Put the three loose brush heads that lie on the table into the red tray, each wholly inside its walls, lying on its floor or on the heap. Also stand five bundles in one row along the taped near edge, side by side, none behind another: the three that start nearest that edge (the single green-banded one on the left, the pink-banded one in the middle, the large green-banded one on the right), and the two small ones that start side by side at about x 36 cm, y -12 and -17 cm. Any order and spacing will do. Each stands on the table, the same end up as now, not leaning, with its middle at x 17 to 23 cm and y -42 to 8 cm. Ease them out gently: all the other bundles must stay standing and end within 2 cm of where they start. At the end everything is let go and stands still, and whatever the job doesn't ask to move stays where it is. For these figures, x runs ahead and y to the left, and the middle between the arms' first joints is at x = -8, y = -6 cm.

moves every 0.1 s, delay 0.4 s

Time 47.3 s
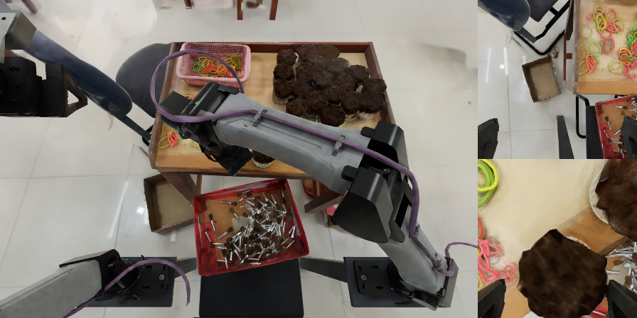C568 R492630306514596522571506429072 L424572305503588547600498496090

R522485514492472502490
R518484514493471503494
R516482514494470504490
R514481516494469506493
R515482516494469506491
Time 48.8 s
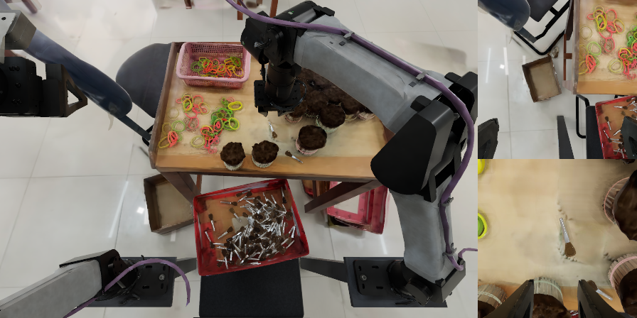C568 R521623331503600508600497505031 L424572305503588547600498496090

R493513498497492503500
R492512498497495503500
R492510498498497504500
R492510497498498503500
R492510497497498503500
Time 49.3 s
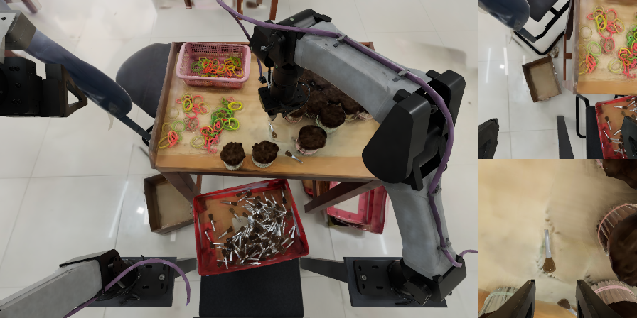C568 R525631333505600501596495527029 L424572305503588547600498496090

R492510497497498503500
R493510497497498503500
R492508498498499504500
R492504498499499504500
R492503497499499504500
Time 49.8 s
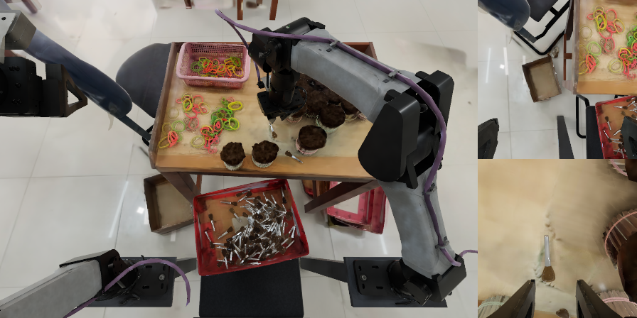C568 R525635333506600500596494529029 L424572305503588547600498496090

R492502497498499504500
R493500497498499504500
R493500497498499504500
R492499497499499504500
R492499497499499504500
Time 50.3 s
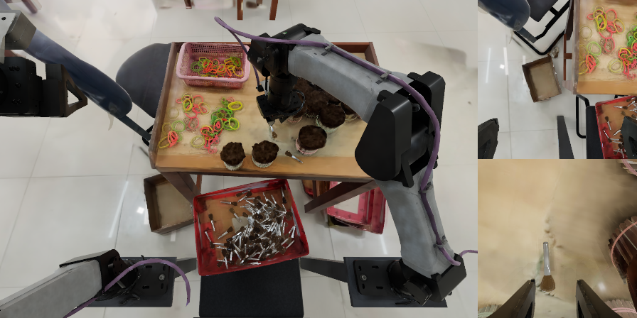C568 R525638333506600499595494529029 L424572305503588547600498496090

R492499497499499504500
R493499497498499504500
R493499497498499504500
R494499497499499503500
R495499497
R495499498
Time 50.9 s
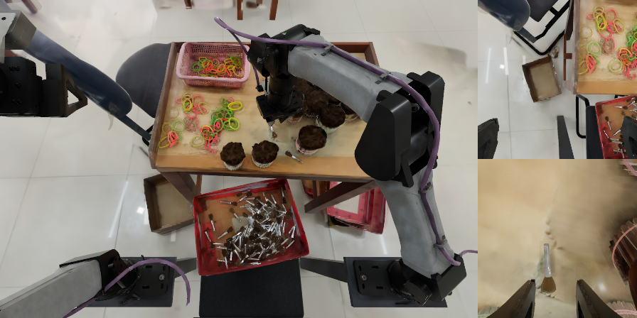C568 R525638333506600499595495529029 L424572305503588547600498496090

R496498498
R495497499
R495497499
R495497499
R496497499
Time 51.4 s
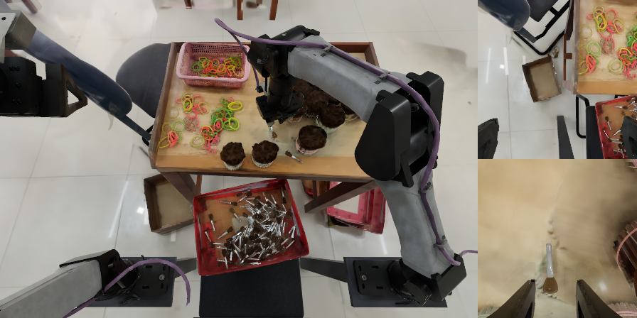C568 R525639333505600498595496530029 L424572305503588547600498496090

R496497499
R496497499
R496497499
R496497499
R496497499
R496497499
R497497499
R498497500
R499497500
R499497500
R500497500
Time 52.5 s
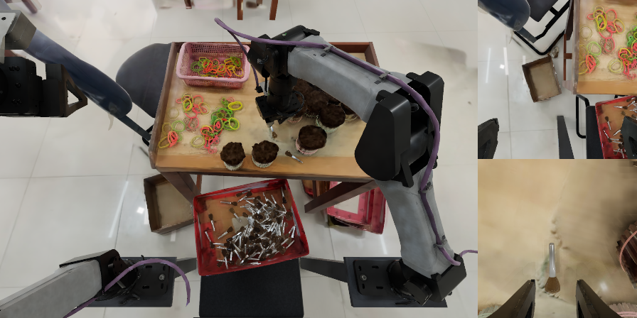C568 R524639332504600498595497530029 L424572305503588547600498496090

R499500500
R499503499499500500500
R499504499
R499506498
R499509498
R499510498
R500512497
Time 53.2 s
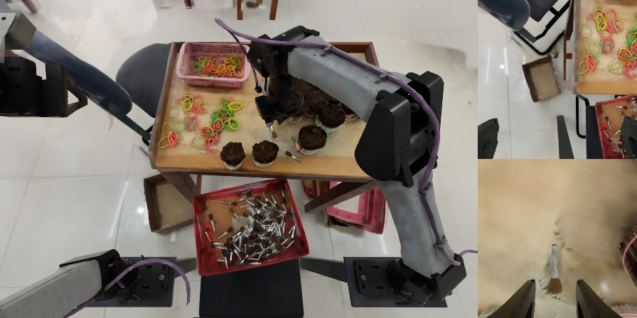C568 R524639332503600498595498530029 L424572305503588547600498496090

R499512497
R499511497
R498510498
R498511498
R498510497
R497511497
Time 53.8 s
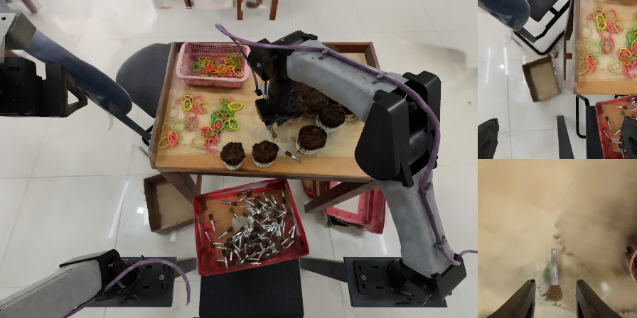C568 R524641332503600497595498530029 L424572305503588547600498496090

R497511498
R497510497
R500500500
hold
hold
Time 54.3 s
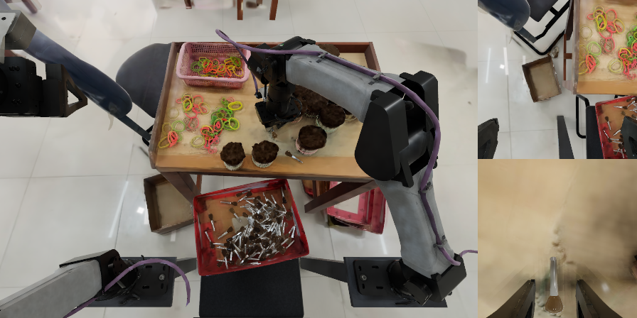C568 R524644332503600497595498530029 L424572305503588547600498496090

hold
R500500500500500500495
R500500500500500500495
R500500500500500500494
R500500500500500500494
R500500500500500500494
R500500500500500500494
R500500500500500500494
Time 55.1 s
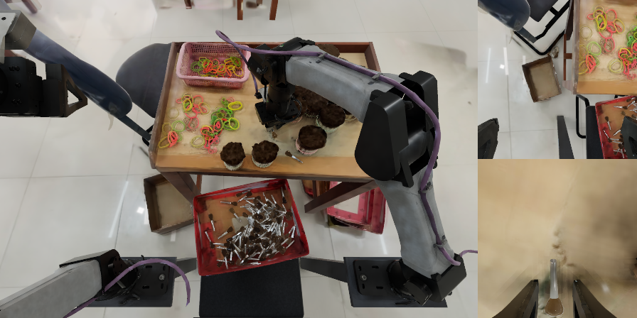C568 R524644332503600497595498530023 L424572305503588547600498496090

R500500500500500500494
R500500500500500500495
R500500500500500500495
R500500500500500500495
hold
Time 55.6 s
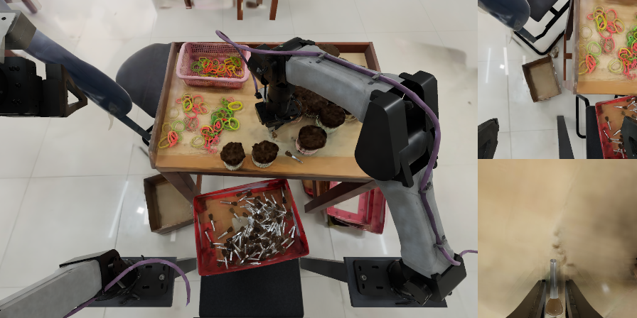C568 R524644332503600497595498530012 L424572305503588547600498496090

hold
hold
hold
R500500500500500500507
hold
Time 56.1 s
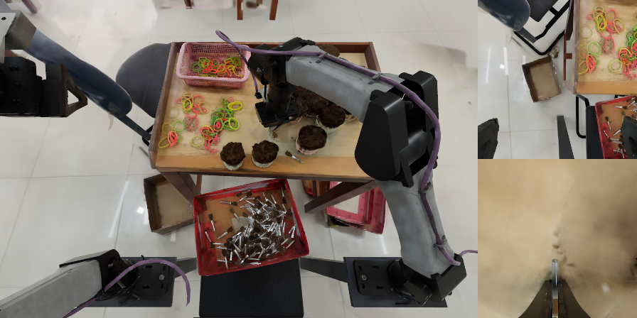C568 R524644332503600497595498530004 L424572305503588547600498496090

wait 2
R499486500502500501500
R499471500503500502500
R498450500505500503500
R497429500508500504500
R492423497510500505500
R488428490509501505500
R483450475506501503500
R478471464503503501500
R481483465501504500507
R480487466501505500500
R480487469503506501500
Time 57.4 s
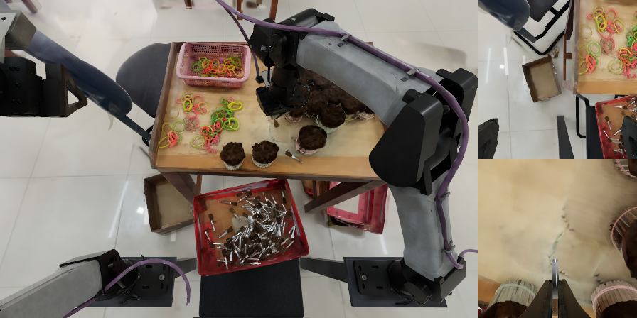C568 R522627331499600504595500531002 L424572305503588547600498496090

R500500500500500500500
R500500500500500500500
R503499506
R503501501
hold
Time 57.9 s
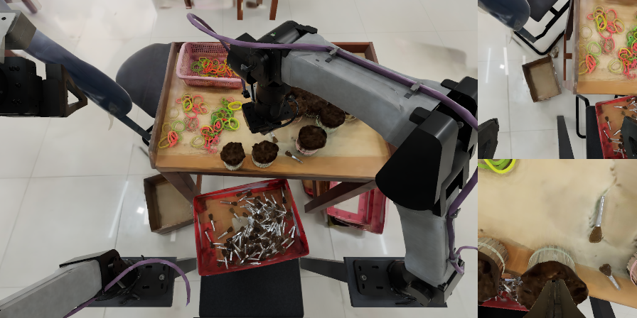C568 R513625316501600500595499531000 L424572305503588547600498496090

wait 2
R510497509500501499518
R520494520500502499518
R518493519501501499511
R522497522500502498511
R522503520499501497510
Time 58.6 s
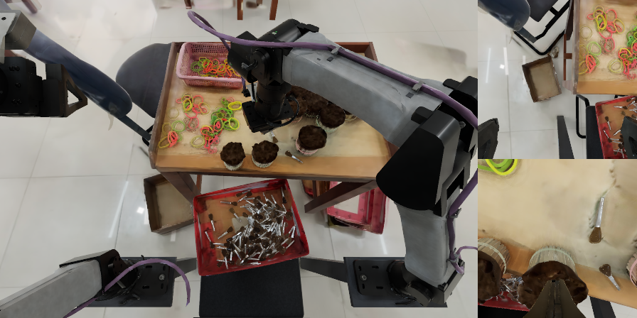C568 R514625318500600501595499530004 L424572305503588547600498496090

R517514516498500497505
R512522510498499497500
R509524506499499497500
R505520504
R503518504
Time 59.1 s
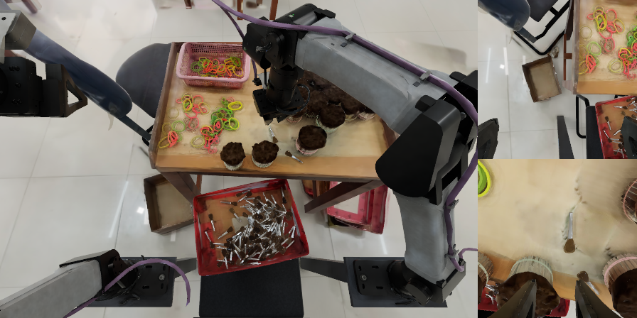C568 R521624325501600500596499527028 L424572305503588547600498496090

R503516506
R503516505
R503515505
R503514505
R503514505
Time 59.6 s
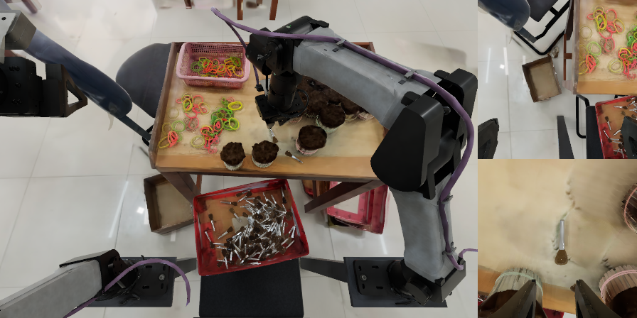C568 R523630326502600498596498528028 L424572305503588547600498496090

R504515504
R504513504
R504510504
R504506505
R504505504
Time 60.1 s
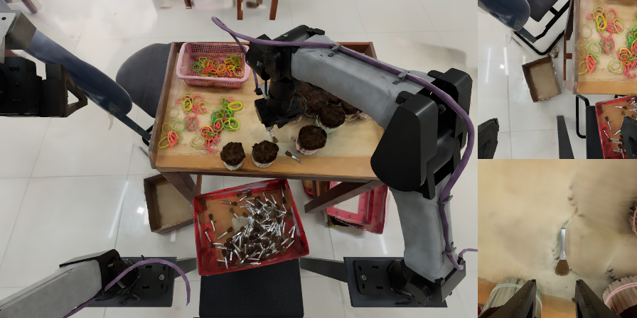C568 R522634326502600498596499528028 L424572305503588547600498496090

R505505503
R505505503
R505505503
R505505503
R505505503
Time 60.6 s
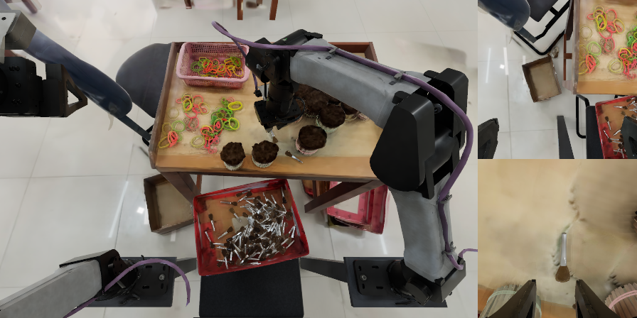C568 R522636327502600499596499528028 L424572305503588547600498496090

R505505503
R504505502
R504504502
R504504501
R504504501
R504504501
R504503502
R504503502
R503503502
R503503502
R504503502
R503503502
R504503502
R503503502
R504503502
R504503502
R503503502
R504506502
R504509502501501499500
R504509502
R504510503
R503509505502502500500
R504509504
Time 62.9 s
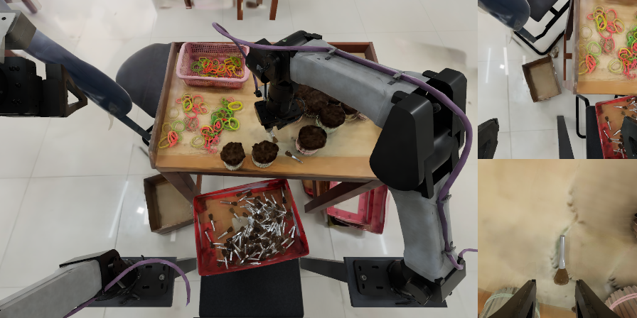C568 R522637327502600499596498528028 L424572305503588547600498496090

R504509503
R503508504
R502507504
R502508503502502500500
R503510503502503500500
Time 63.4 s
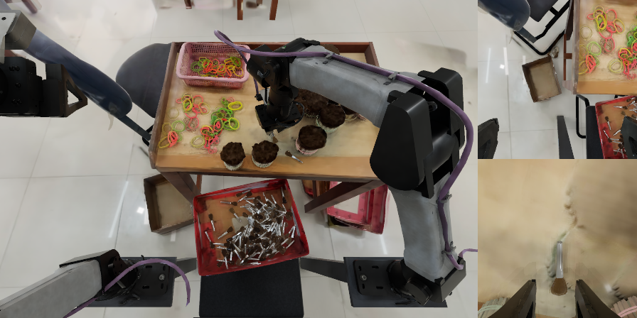C568 R523640326502600499596498528028 L424572305503588547600498496090

R503509503501503499500
R502507504502503500500
R501508505502503500500
R502508504502503500500
R503509503502503500500
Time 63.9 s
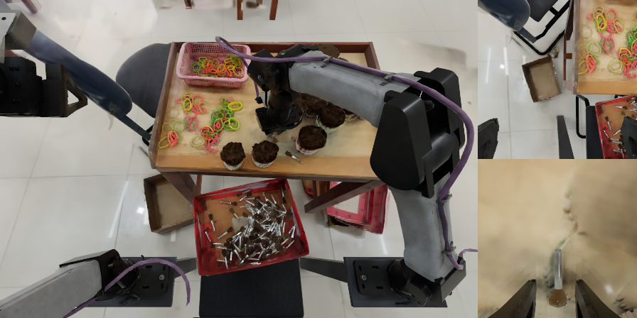C568 R524643326502600499596498528028 L424572305503588547600498496090

R503511503502503500500
R500500500500500500500
hold
hold
hold
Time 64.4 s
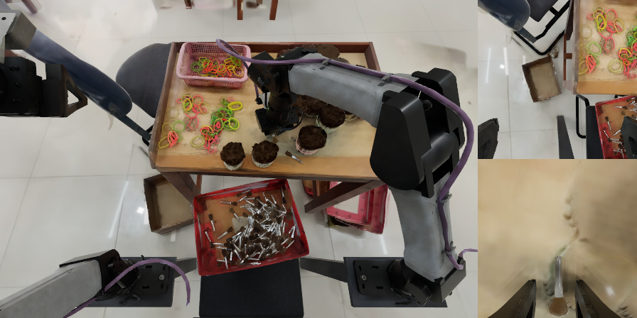C568 R523645327501600500596499527028 L424572305503588547600498496090

R499500502501500500495
R499500502501500500495
R500500502501501500494
R500500502501501500494
R500500502501501500494
R500500502501500500494
R500500502501501500494
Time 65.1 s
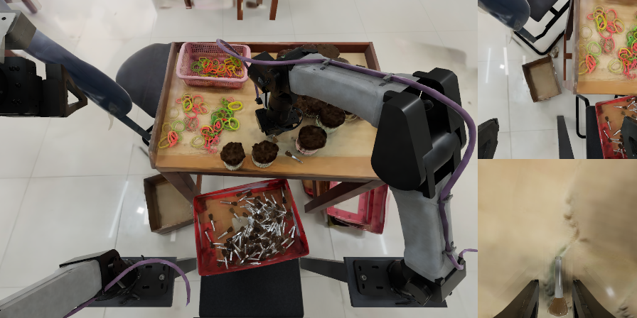C568 R523645327501600500596499527023 L424572305503588547600498496090

R500500502501500500494
R500500502501500500495
R500500501501500500495
R499500501501500500495
R500500501
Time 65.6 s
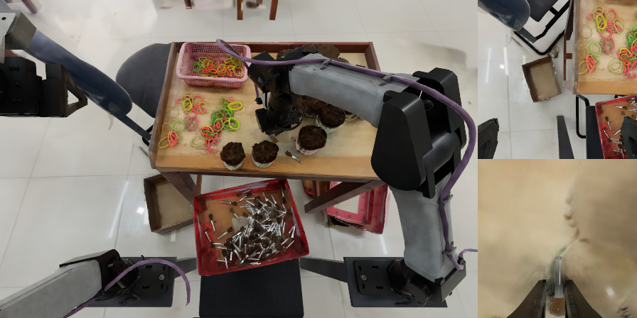C568 R523645327501600500596499527012 L424572305503588547600498496090

hold
hold
R500500502501501500507
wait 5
R500486502
R500472502
R500451502
R501435501501500501500
R501437492
R501444483
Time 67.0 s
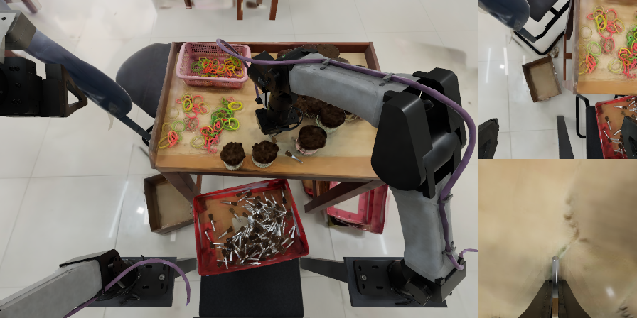C568 R523644327501600501596499527004 L424572305503588547600498496090

R494459468498501499500
R486466461
R483472463501501500500
R480478462501502500500
R481482463501504501500
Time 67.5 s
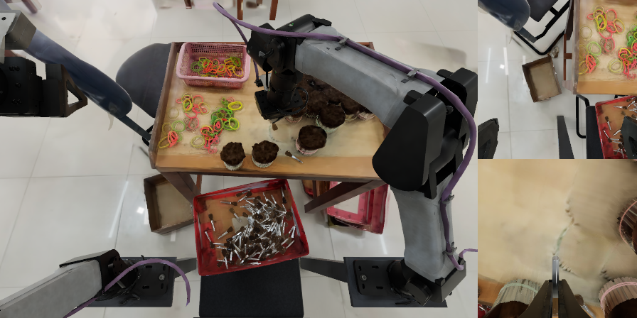C568 R522629329500600502596499527004 L424572305503588547600498496090

R480485461501504501500
R484483472502503502500
R481482473503503503500
R480482472503504503500
R478483465502505502500
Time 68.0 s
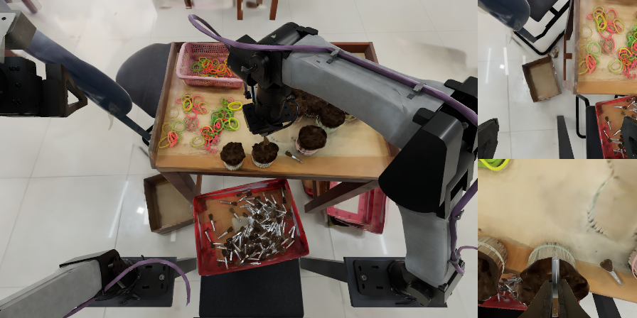C568 R514625315502600500596498527004 L424572305503588547600498496090

R482483471502503502500
R482483470502503502500
R483483469502504502500
R480483465502504503500
R484483471502503503500
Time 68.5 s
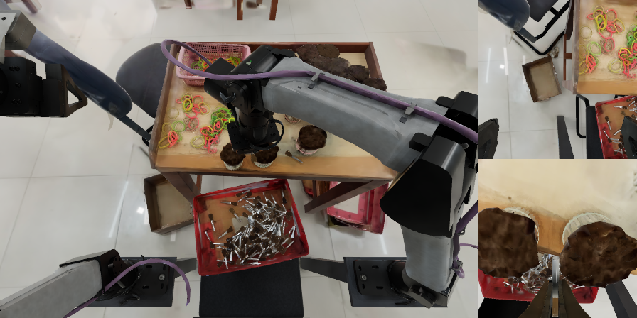C568 R505625303503600500597497525004 L424572305503588547600498496090

R483483470502503503500
R482483470502504503500
R479483465502504503500
R483483472502503503500
R482489473502503503500
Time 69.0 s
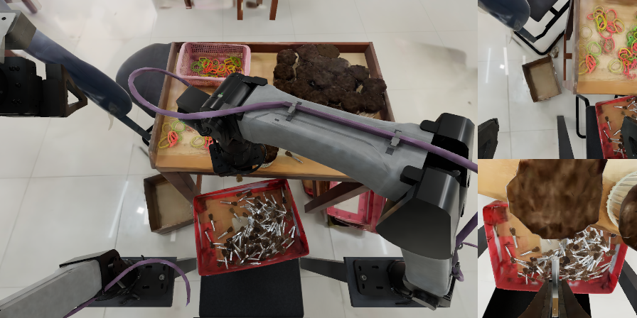C568 R497625291503600500597497524004 L424572305503588547600498496090

R481495474501504502500
R479500472501504502500
R479513473501503502500
R482527476501503501500
R488532483500503500500
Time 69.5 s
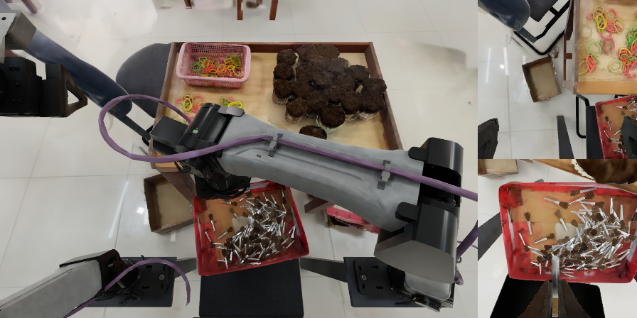C568 R490625279503600501598497522004 L424572305503588547600498496090

R494539490500503499500
R496542495
R497544497
R496532497
R496532498
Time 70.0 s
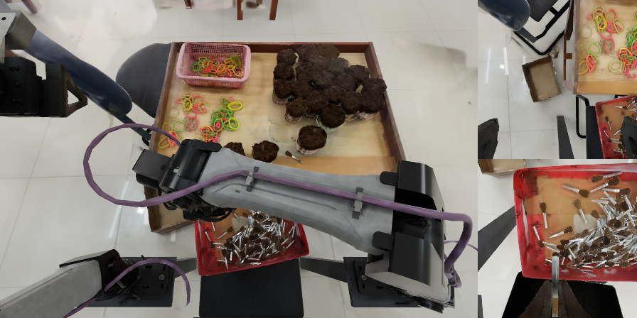C568 R483632271501600502598498519004 L424572305503588547600498496090

R495534498
R497542498
R499534497
R499535498
R498534498
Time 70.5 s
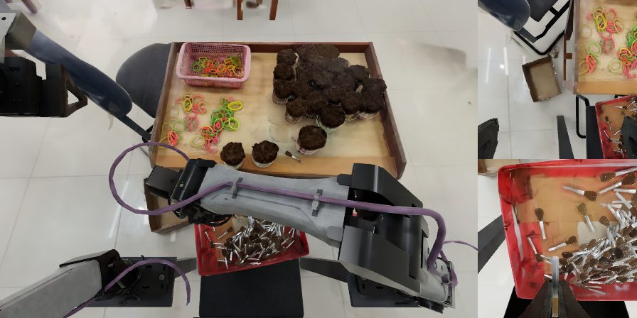C568 R482647270502600502598498517004 L424572305503588547600498496090

R498540499
R501533498
R501531498
R499526498
R499525499
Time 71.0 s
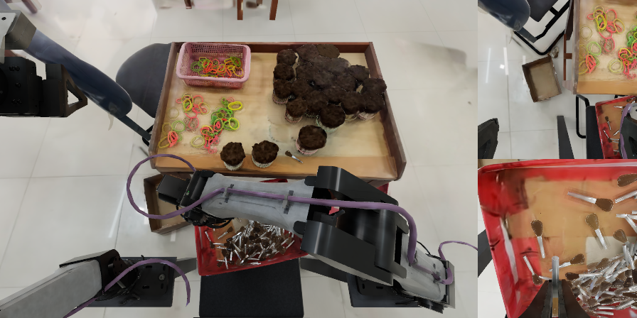C568 R482661270501600502598499517004 L424572305503588547600498496090

R502524498
R503520497
R503516497
R503513498
R503512497
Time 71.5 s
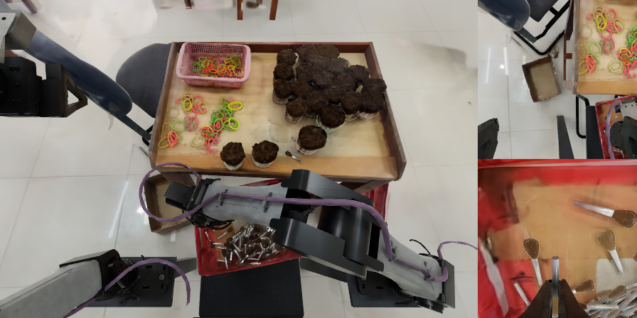C568 R481673271500600502598499517004 L424572305503588547600498496090

R504512497
R504512497
R504512497
R504509497
R503505497
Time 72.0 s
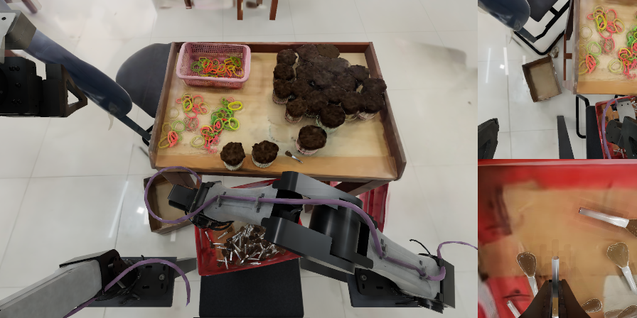C568 R481678271500600502598500517004 L424572305503588547600498496090

R503502497
R503502497
R503502497
R504502497
R504502497
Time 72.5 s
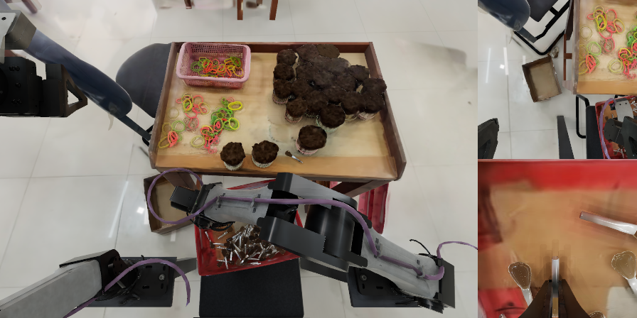C568 R481681271500600502598500517004 L424572305503588547600498496090

R504502497
R504502497
R504502497
R504502497
R504502497
R504502497
R504502497
R504502497
R504502497
R504502497
R504501498
R503501499
R503500500
R502500500
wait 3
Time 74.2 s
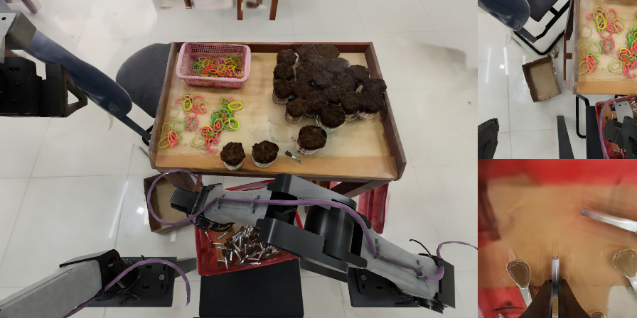C568 R482682270501600502598499518004 L424572305503588547600498496090

hold
R501500500500500500521
R501500500500500500521
R501500500500500500513
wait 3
R499486501
R499473500
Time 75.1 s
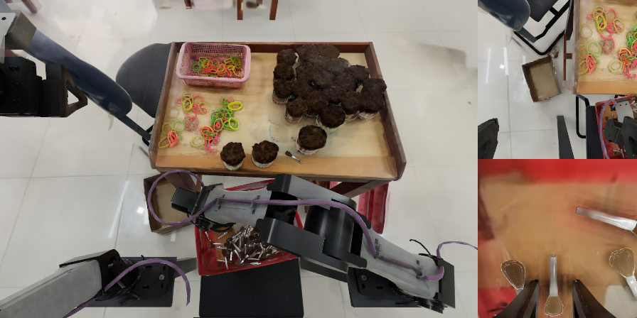C568 R482682270501600502598498518024 L424572305503588547600498496090

R499451500
R497429501
R491411503501500504500
R489427504502500505500
R491429503501500504500
R494429502
R496419501
R494430502501500504500
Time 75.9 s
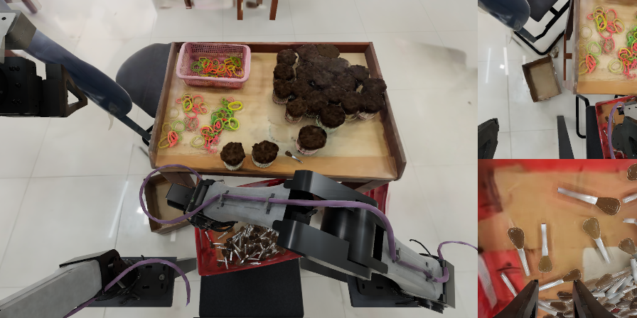C568 R484668269504600501598496518024 L424572305503588547600498496090

R498425504501500505500
R505424505501500503500
R516425513500500502507
R524424520500500503507
R534439526500500503513
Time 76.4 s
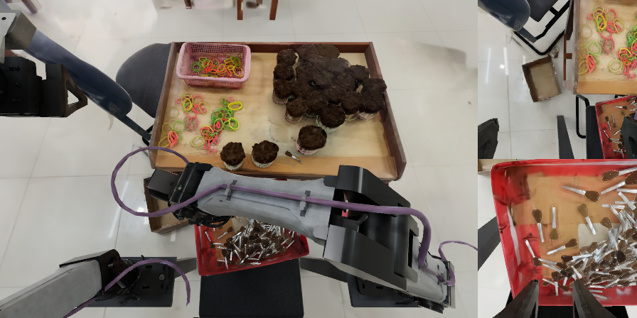C568 R482647270504600501598496518024 L424572305503588547600498496090

R537453530500499503509
R537466529500498503505
R537477526500496503510
R536481526500496504510
R534481528501496505505
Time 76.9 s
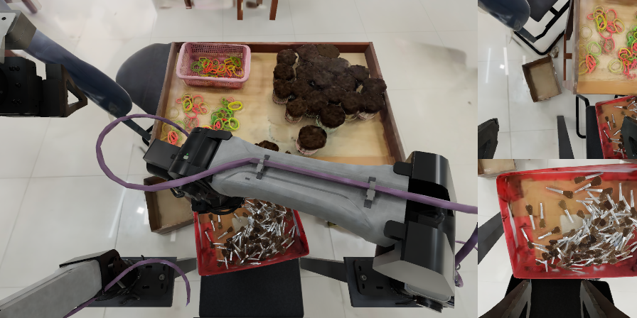C568 R489628275504600501599496516037 L424572305503588547600498496090

R519480522502496507500
R517480523502496507509
R520482524502496507509
R527483527502496507505
R521482522502497507500
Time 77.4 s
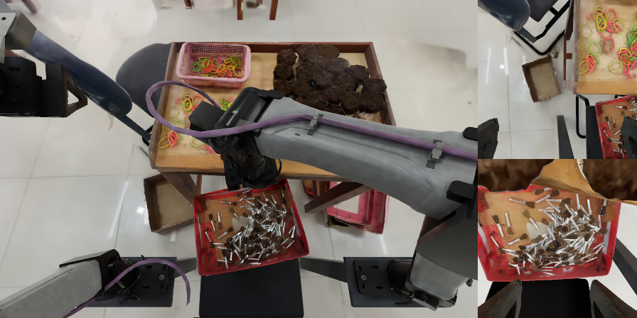C568 R507625285508600498599492515049 L424572305503588547600498496090

R520481524503496507510
R521482525503496507510
R527483527503495506505
R521483522503496506500
R522483523503496506509
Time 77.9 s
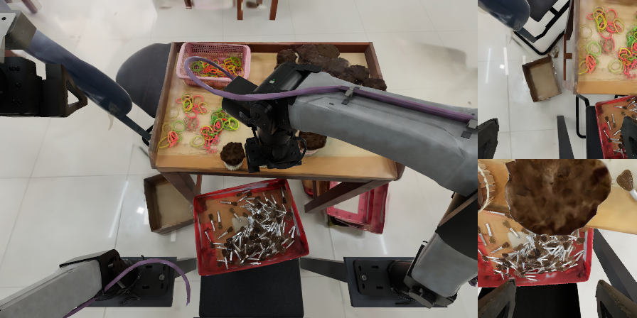C568 R518624294508600496599493515060 L424572305503588547600498496090

R524483524503496506509
R529483527503496506505
R523483522503497506500
R523485521503496505508
R521486519503495505508
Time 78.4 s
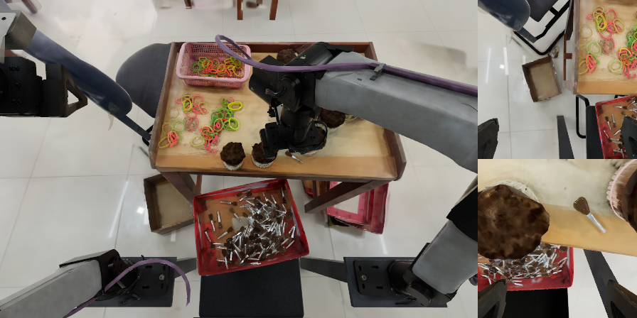C568 R528623302507600495598494517073 L424572305503588547600498496090

R521487520503496505500
R521488520504497505500
R514488516504497504500
R509491513504496504500
R506493512504497504500
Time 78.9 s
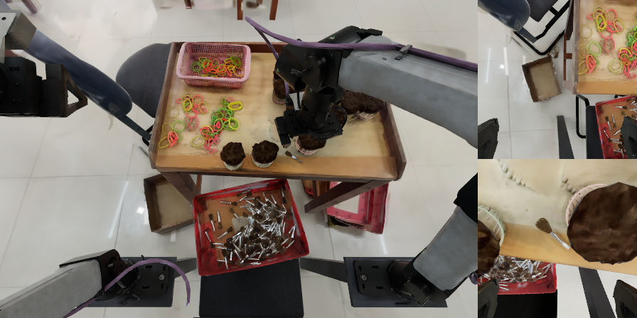C568 R539623310506600495598495517083 L424572305503588547600498496090

R506495512504497504500
R506497512504498504500
R506498511503498503500
R505498511503498503500
R505499511503498503500
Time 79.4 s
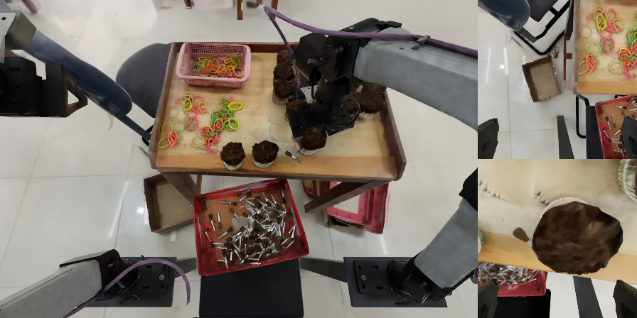C568 R545623314505600495598496519083 L424572305503588547600498496090

R505500511503499503500
R504500509503499503500
R501500507502499503500
R500499506502499502500
R499498506502499502500
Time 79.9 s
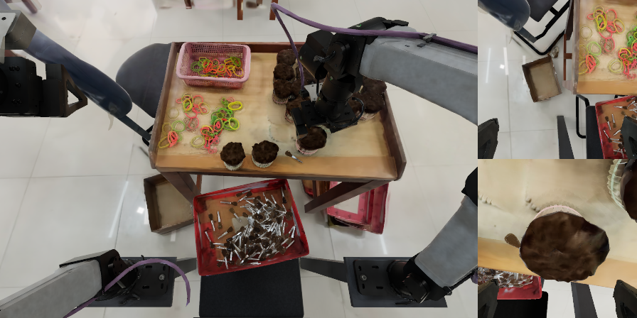C568 R547624316505600496598496519083 L424572305503588547600498496090

R499497506502499502500
R499497506502499503500
R499497506502499503500
R499496506502499503500
R499496506502499503500
R499496506502499503500
R499497506502499503500
R499497506502499503500
R499497505502499503500
R498496504502499502500
R498496504502500502500
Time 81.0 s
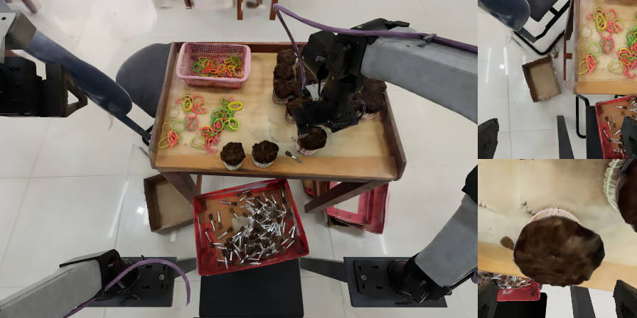C568 R548625317504600496598496520083 L424572305503588547600498496090

R498496504502500502500
R498496504502500502500
R498496504502500502500
R498496504502500502500
R498497504502500502500
R498497503
R499497503
R499496502
R499496501
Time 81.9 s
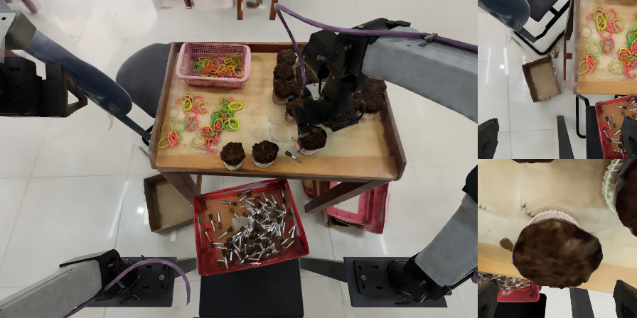C568 R548625317504600496598497520083 L424572305503588547600498496090

R499496501
R500508501
R500517501
R501520501
R500519501502500502500
R499518503503500503500
R499518502502500502500
